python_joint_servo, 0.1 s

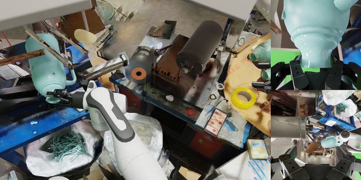R joints 8 -10 -31 -111 54 95 33, 537 -339 506, 30 80 -52, -94 35 0, 85. L joints 80 -66 -89 -144 26 131 -68, 440 451 310, -1 100 -8, 4 -8 -100, 57. Camera 20 24 1147, 52 8 -85, 14 -99 0
right.servo_j([0.133, -0.170, -0.538, -1.938, 0.940, 1.663, 0.582])
right.gripper.move(0.085)
left.servo_j([1.394, -1.154, -1.553, -2.519, 0.451, 2.279, -1.192])
left.gripper.move(0.057)

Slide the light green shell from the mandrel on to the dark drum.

left.servo_j([1.256, -1.147, -1.519, -2.595, 0.431, 2.223, -1.187])
left.gripper.move(0.017)
